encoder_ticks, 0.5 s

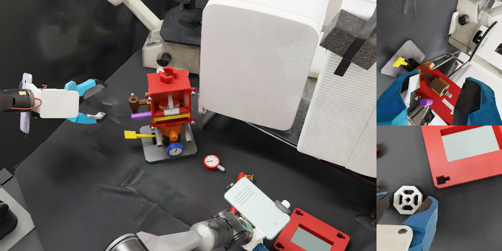R joints -15 80 -37 7 22 127, 322 -351 17, 47 -13 -87, -26 -97 1, 62. L joints 3 62 -52 -26 37 52, 375 167 197, 81 -28 -51, 58 32 75, 62. Camera -191 -482 1119, 53 34 -78, 54 -84 0
1882,2961,1625,2127,2301,3498,62,2077,2758,1453,1747,2464,2636,62

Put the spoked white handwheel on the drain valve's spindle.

1883,2962,1627,2130,2292,3498,59,2077,2758,1453,1747,2464,2636,63
